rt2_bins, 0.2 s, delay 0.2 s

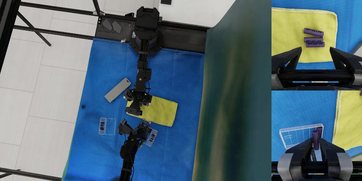R 78 -82 37, 28 26 -93, 20 93 32, 13. L 4 76 55, -3 -19 -98, -100 10 1, 65. Camera 25 -94 1302, -3 18 -98, 99 16 0

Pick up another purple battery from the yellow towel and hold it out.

0 128 128 124 128 128 126 232 128 127 117 127 129 132 0
